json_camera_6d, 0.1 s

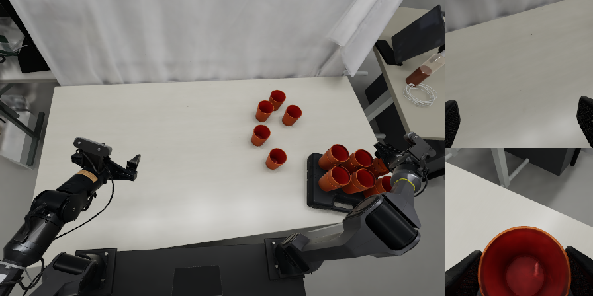R 583 40 805, 45 -6 89, 62 73 -27, 68. L -286 16 654, 15 -44 88, 96 29 -2, 98. Camera 865, 11 -43 -90
{"right": {"position": [0.583, 0.040, 0.805], "rotation": [0.638, -0.678, -0.365, 0.625, 0.733, -0.269], "gripper": 0.068}, "left": {"position": [-0.286, 0.016, 0.654], "rotation": [0.248, -0.847, -0.470, 0.956, 0.291, -0.020], "gripper": 0.098}}

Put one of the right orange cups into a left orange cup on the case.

{"right": {"position": [0.583, 0.042, 0.811], "rotation": [0.639, -0.678, -0.363, 0.623, 0.733, -0.272], "gripper": 0.032}, "left": {"position": [-0.286, 0.016, 0.654], "rotation": [0.249, -0.847, -0.469, 0.956, 0.292, -0.021], "gripper": 0.099}}
